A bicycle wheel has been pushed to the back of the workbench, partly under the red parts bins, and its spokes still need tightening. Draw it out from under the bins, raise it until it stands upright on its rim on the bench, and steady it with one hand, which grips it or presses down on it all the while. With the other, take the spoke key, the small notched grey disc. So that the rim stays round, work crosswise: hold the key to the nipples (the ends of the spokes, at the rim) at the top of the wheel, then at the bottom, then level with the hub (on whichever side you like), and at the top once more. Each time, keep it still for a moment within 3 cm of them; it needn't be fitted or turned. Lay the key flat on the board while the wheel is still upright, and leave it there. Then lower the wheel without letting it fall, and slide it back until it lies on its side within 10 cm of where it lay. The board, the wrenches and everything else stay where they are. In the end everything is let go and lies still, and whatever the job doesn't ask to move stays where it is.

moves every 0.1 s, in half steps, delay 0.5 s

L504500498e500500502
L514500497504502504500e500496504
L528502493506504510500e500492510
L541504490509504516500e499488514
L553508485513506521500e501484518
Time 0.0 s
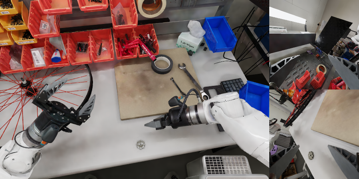C561 R512682311418557503551571549083e598615240 L461607313570445546568570480082e386645203

L561510481515508525500e501478522
L567514477519508529500e501472524
L569520473520508533500e501468526
L569530471522510537500e501462526
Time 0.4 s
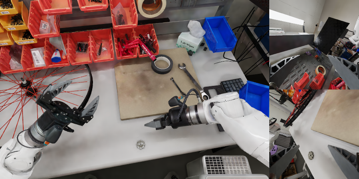C561 R512682311418557503551571549083e598615240 L466608311575448542563576482082e386643205

L565538471526510541500e501458526
L557546473528510545500e501454524
L547554472530510548500e501448520
L533560476530508548500e501444516
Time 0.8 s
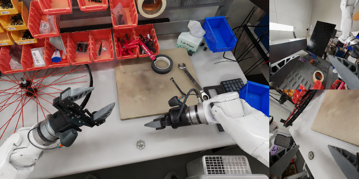C561 R512682311418557503551571549083e598615240 L480611307586461531544589490082e386638209

L517570481530508550500e500442510
L499574488531508554500e502440506
L480574497529506554500e502440500
L462570502529504554500e500440494
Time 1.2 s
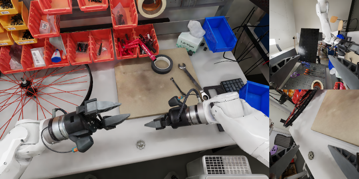C561 R512682311418557503551571549083e598615240 L493621301597486519513599508082e386629214

L444570507527504553500e501440488
L425562512526504551500e501444482
L411556518526500551500e501446478
L399546519524498549500e499450472
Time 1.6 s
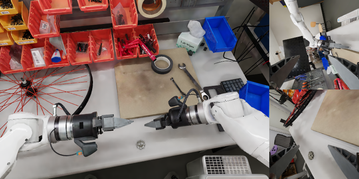C561 R512682311418557503551571549083e598615240 L493636298597520514476592530082e386617215

L391536519520498547500e499456470
L385528518518496545500e499460470
L385518516516494541500e500464468
L391512513512494537500e500470468
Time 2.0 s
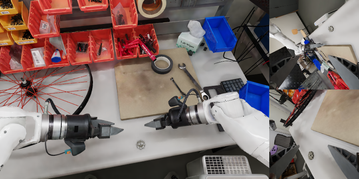C561 R512682311418557503551571549083e598615240 L479649300583553520445568548082e387605212

L397506509510494533500e499474470
L406502507509494526500e499478472
L418500502507496522500e501484476
L434498501505496518500e501488480
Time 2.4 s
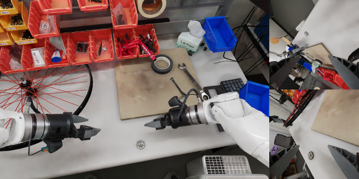C561 R512682311418557503551571549083e598615240 L455656304561573530426539554082e387597206

L454496502503496512500e501492486
L472498501502498508500e500496492
L488498499e500498496
hold
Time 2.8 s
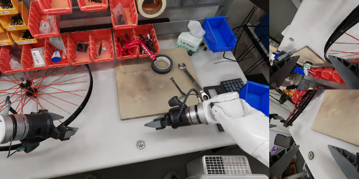C561 R512682311418557503551571549083e598615240 L436657305543582537418519554082e387592200

hold
hold
hold
L498516506500502498460
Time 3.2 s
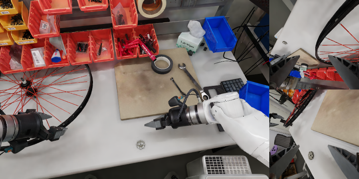C561 R512682311418557503551571549083e598615240 L429656306538584539416513553082e387591198

L497532512500506498460
L505554518500508498473
L515558523500510498491e520486541
L515556517498508498500e520486541
L507544512498506500500
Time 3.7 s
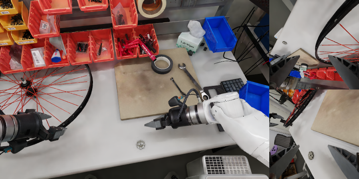C561 R512682311418557503551571549083e598615240 L430657306538583539417513553069e387591199

L509536510
L511526511
L512520509
L508516508
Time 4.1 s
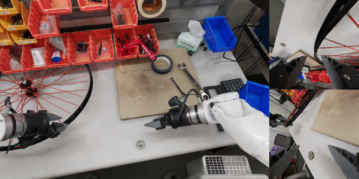C561 R512682311418557503551571549083e598615240 L432667310542583537420514559042e389590205

L508514506
L508514506
L508512506
L506512506
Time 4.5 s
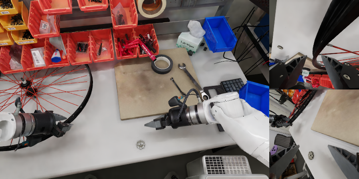C561 R512682311418557503551571549083e598615240 L434673312543583536421515560041e391590209

L506510506
L504506502500500500460
L502502502500500500460
L502500502500500500473
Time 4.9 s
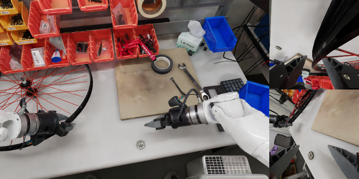C561 R512682311418557503551571549083e598615240 L435676313543583536421515560041e392591211

L502500500500500500488
L504500500500500500488
L504500500500500500488
hold
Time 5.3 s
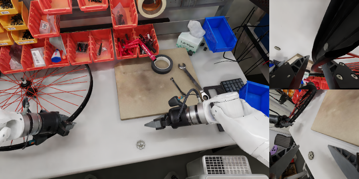C561 R512682311418557503551571549083e598615240 L435677314543583536421514560012e392591212

hold
hold
hold
R500500500500500500472 L516500491500498500490
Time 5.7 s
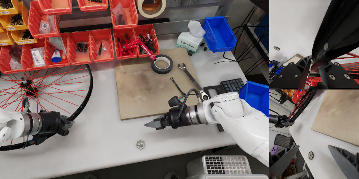C561 R512682311418557503551571549083e598615240 L435677314542583536421514560012e392591212

R500500500500500500472 L533500480500496500490
R500500500500500500485 L554498467500492498490
L562498463500490498490
Re494484504 L564500461498490498490
Re494482504 L566498463498490498490
L568498465498490498490
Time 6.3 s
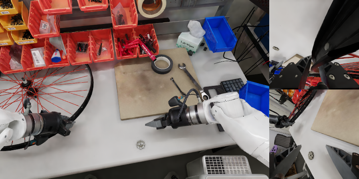C561 R512682311418557503551571549057e598615240 L438677313541583537420513558012e391591211

L568498467500490498490
L569496471500488496490
L571494473500486496490
Re492482504 L569496473500486496490
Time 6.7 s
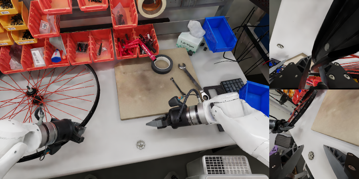C561 R513682311418557503551571549056e598614240 L451677307538583541415514551012e390590208

Re492480504 L569496477502486496490
L571494481504486496490
L571494481502486496490
L571496483504488496490
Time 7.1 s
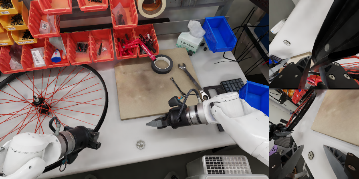C561 R512682311418557503551571549056e597613241 L465675302536581546410516541012e392588209

L571496487506486496490
L573496488506486496490
L573492486506490496490
Re492484504 L571486485504492496490
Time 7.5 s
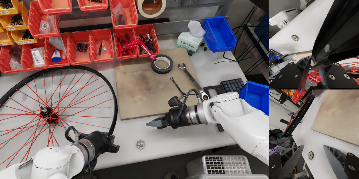C561 R512682311418557503551571549056e597611241 L479674299533579552407518531012e398583214

Re492484504 L544488492
L526460497502500494490
L520434503503498488490
L526414505503496484490
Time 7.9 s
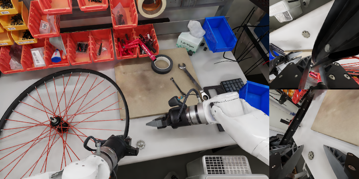C561 R512682311418557503551571549056e596610241 L493673297529575559404520521012e407579222

L518436505503498488490
L514434507503498488490
L512424505503498486490
Re492486504 L516408507503498484490
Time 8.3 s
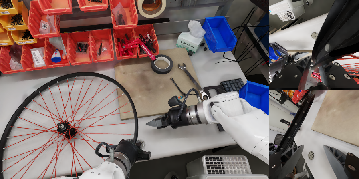C561 R512682311418557503551571549056e596609241 L500668294531575559405524519012e411577224

Re492486504 L510432508503500488490
L508430508505500486490
L508420504503500484490
L510406502501498482490
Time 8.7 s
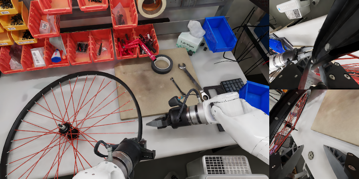C561 R512682311418557503551571549056e595609241 L503656292536573558407532517012e407576219

L506428506503498486490
R500500496504496496500 L502430508503500486490
R496500492508490492500 L500420504501500484490
R493500488508488492500 L502402506503498480490
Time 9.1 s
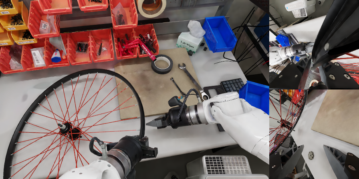C561 R512682311418557503551571549056e595607242 L505644291542571557410540517012e404576214

R494500490504492494500 L502428508503500484490
R496500490504492494500e490480504 L498430510503500484490
R497502488508490492500e488478503 L496418508501500482490
R495502488508488490500 L496402508501498478490
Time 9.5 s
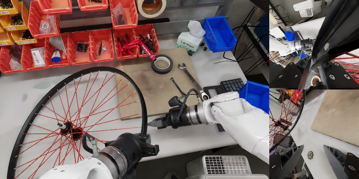C561 R513682311419559502551568553056e594606242 L506632290549568555414549516012e400577210

R494500490506490492500 L494426508503498484490
R494500490506490492500 L492428510503498484490
R497502488506490492500 L490418509501500482490
R495502488508490492500 L487404513501498478490
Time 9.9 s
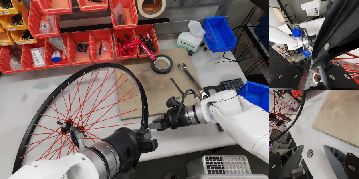C561 R512682309422563500551563559056e593604242 L506620290556563554420557516012e397578206

R496502490506492494500 L487426511501498484490
R496500490506490492500 L485428513501498484490
R496500490506490492500 L483420515501498480490
R493500488508488492500 L479406519501496476490
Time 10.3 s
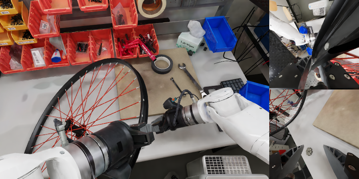C561 R511682307426567498550557565056e592601242 L505608290562558552426566514012e395579204

R496502490506492494500 L485428513501498482490
R494500490506492492500 L481430515501496482490
R497502488506490490500 L475424521501496478490
R495500486508488492500 L469412524501494476490
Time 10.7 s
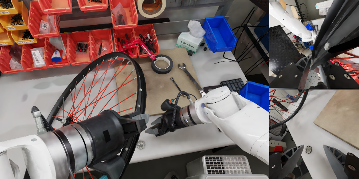C561 R511683306430571497548551571056e591599242 L502596292568553552433574512012e394580203

R496502490506492494500 L477432517501496482490
R496502490506492494500 L473436519501494480490
R497502488506488490500 L465430524501492476490
R497502488508488490500 L458420530499490472490
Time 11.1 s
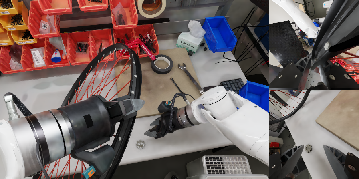C561 R510683304434575497546545577056e590597242 L498585295572545552442581509012e394581202

R496500490506492494500 L471438521501494480490
R497502488506490492500 L463444520503490480490
R497502488509488488500 L451442524501486476490
R495500486510486491500 L447436525501486474490
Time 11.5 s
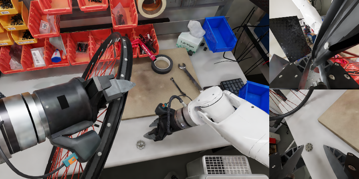C561 R510683303438578496543538582056e589595241 L493574299575537555453588506012e393582202

R495502484511484489500 L443440519503486474490
R495504482513482485500 L435444517503482472490
R493502480515480485500 L427452512505480472490
R493500480515480485500 L428460504505480476490
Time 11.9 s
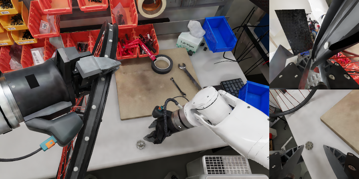C561 R509683301443582497539531587056e588592241 L486566304575528560465594501012e391584201

R495500480515482485500 L426466500505482480490
R493502480513482485500 L428470496507484482490
R495500486506488490500 L454476496507490488490
R497500488506490492500 L460478492506490490490
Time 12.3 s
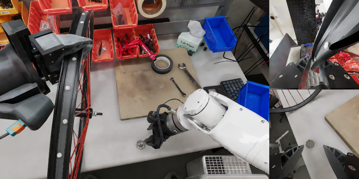C561 R508684298451587498531519593056e585588240 L474558308571515569481598497012e388589197

R499502488508488492500 L458478490506490490490
R495502488508488492500 L452480492507490488490
R494500490506490492500 L462480492506492492490
R496498490504492494500 L470482495504494492490
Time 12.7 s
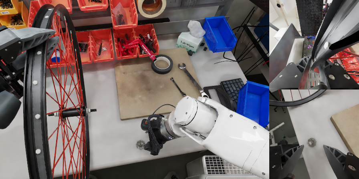C561 R507684295460592501521508597056e583584239 L461556309564508577492600497012e384595193

R498500492504494496500 L474482495504494494490
R498500496 L482488495504496496490
R498500496 L492494496
L494500496
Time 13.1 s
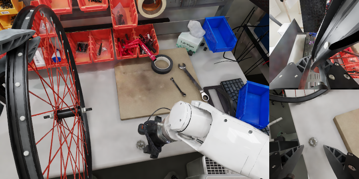C561 R507684293465593503515502599056e582582239 L454556308559503581497600498012e382600190

L494506498
L492510502
L494510504
L494510506
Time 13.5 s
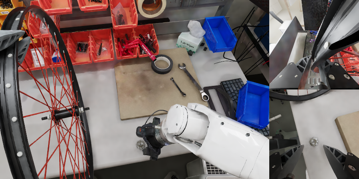C561 R507684293466594504512500599056e581581238 L452555307558501582499600499012e381602189

L496510506
L494510506
L494510506
L494510506
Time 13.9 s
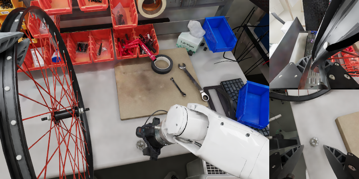C561 R507684292466594504512500599056e581581239 L452555306558499582500600501012e381604188

L494510506
L494510506
R496518502 L494510506
R492534504 L494510506
R490542500 L494510506
R490536500 L494510506
R492528500 L494510506
R492522502 L494510506
R494516502 L494510506
R494514502 L494510506
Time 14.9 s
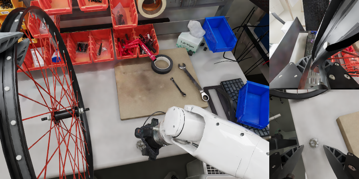C561 R505689293466594505512499599056e580583240 L452555306558499582500600501012e381604188

R494512502 L494510506
R494514502 L494510506
R494510502 L494510506
R494508500 L494510506
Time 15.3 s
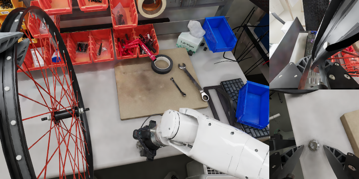C561 R504694293466594504512500599056e578585243 L452555306558499582500600501012e381604188

R494504502500500500460 L494510506
R498504500500500500460 L494510506
R502504502500502500460 L494510506
R502504500500502500464 L494510506
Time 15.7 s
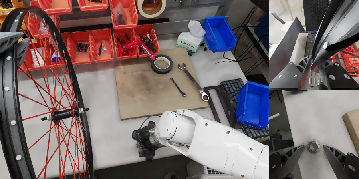C561 R504697293466594504512500599056e578586244 L452555306558499582500600501012e381604188

R502504498498500500464 L494510506
R502504498498500500464 L494510506
L494510506
L494510506
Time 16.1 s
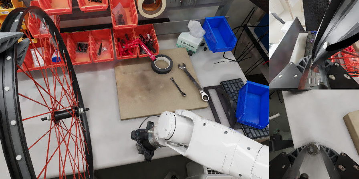C561 R503697293466594505512499599037e577587244 L452555306558499582500600501012e381604188

L494510506
L494510506
L494510506
L494510506
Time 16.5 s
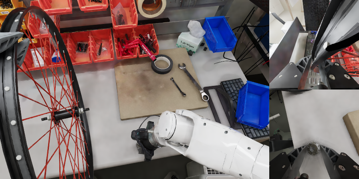C561 R503697293466594504512500599037e577586244 L452555306558499582500600501012e381604188

L494510506
L494510506
R500474500 L494510506
R500444502 L494510506
R489402511501496516490 L494510506
R483380519500494532490 L494510506
R481374529500496538490 L494510506
R476376531500494538490 L494510506
R472378531500494538490 L494510506
R470378533498494538490 L494510506
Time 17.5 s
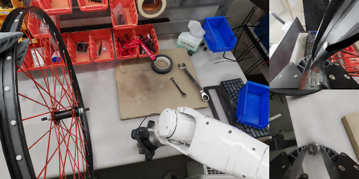C561 R502687292463593501510502600037e579584241 L452555306558499582500600501012e381604188

R466380530498494538490 L494510506
R464384530498494538490 L494510506
R463384524498492538490 L494510506
R463386524498492538490 L494510506
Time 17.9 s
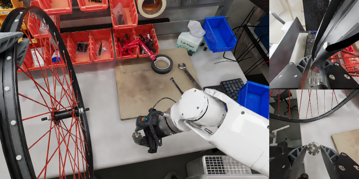C561 R497663296439580498503505600037e585584237 L452555306558499582500600501012e381604188

R461386518498492536490 L494510506
R461386514498494536490 L494510506
R462384506498492538490 L494510506
R464384502496492538490 L494510506
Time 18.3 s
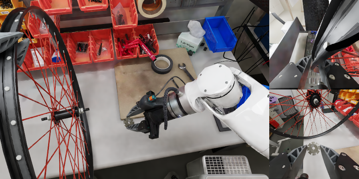C561 R489639301420560492495507600037e586586239 L452555306558499582500600501012e381604188

R462386498496492538490 L494510506
R460386494498492538490 L494510506
R457388488498490536490 L494510506
R455388484498490536490 L494510506
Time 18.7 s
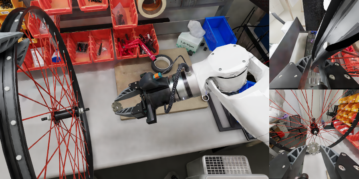C561 R481615303408537486488507599037e583589243 L452555306558499582500600501012e381604188

R447392481498490538490e473522523 L494510506
R443394479496492538490e469524524 L494510506
R435400477497492530490 L494510506
R429408472499494518490 L494510506
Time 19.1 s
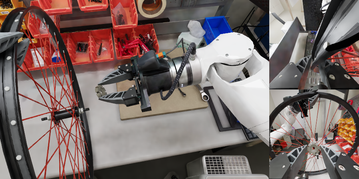C561 R473592302403511480480505598037e578592246 L452555306558499582500600501012e381604188

R449440479500498508490 L494510506
R475470487 L494510506
R486482495 L494510506
R484480493 L494510506
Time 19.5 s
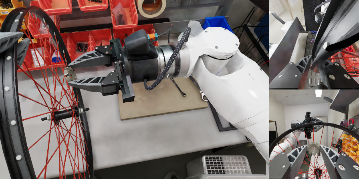C561 R462570298404486474474501597037e572594250 L452555306558499582500600501012e381604188

R490484496 L494510506
R498490498 L494510506
R502492500 L494510506
R502492500 L494510506
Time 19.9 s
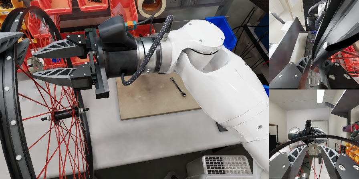C561 R454563296405484474473501596037e567592251 L452555306558499582500600501012e381604188

R502492500 L494510506
R502494498 L494510506
R502496498 L494510506
L494510506
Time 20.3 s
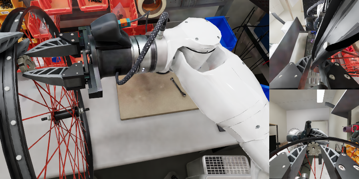C561 R452562295405484474473501596037e565591251 L452555306558499582500600501012e381604188

L494510506
L494510506
L494510506
L494510506
L494510506
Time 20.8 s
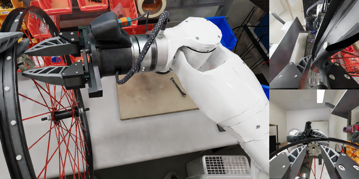C561 R453561295405483474473501596037e566592251 L452555306558499582500600501012e381604188

L494510506
L494510506
L494510506
L494510506
L494510506
L494510506
L494510506
L494510506
L494510506
L494510506
L494510506
R516504505 L494510506
R532510510 L494510506
R543532520500500498490 L494510506
R547554524502500494490 L494510506
R547560528500502492490 L494510506
R541562524500504492490 L494510506
R533568522502502492490 L494510506
R529572517500500490490 L494510506
R525574519500502490490 L494510506
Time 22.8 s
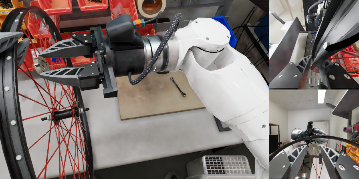C561 R460566296405485472471500596037e569593251 L452555306558499582500600501012e381604188

R525574517502502490490 L494510506
R521576513500500490490 L494510506
R517576513500502490490e514530505 L494510506
R515578513500502490490e514532505 L494510506
